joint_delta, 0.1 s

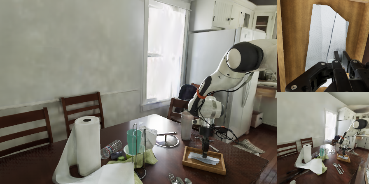R joints -34 36 -10 -113 20 129 -80, 387 -336 45, -13 33 -93, -34 87 36, 9. Camera 174 563 605, 60 -77 -22, -78 -62 2

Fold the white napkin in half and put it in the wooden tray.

R503498499493500512504491
